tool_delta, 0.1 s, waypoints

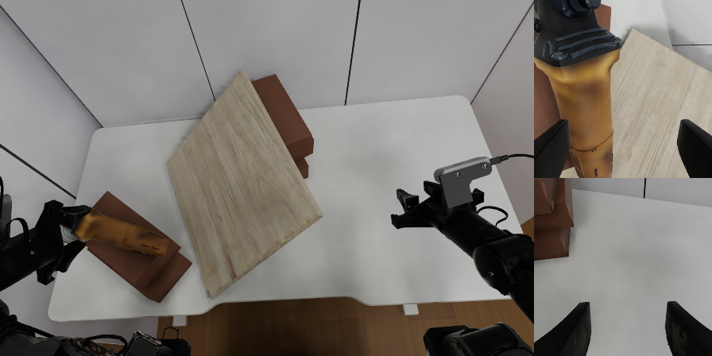R 227 620 289, -23 60 76, 96 2 28, 50. L -429 593 228, 18 72 67, 37 -68 63, 74. Camera 859, -9 88 47, 99 10 0

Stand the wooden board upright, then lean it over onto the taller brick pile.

R500500500501501501501 L507496469512515497501
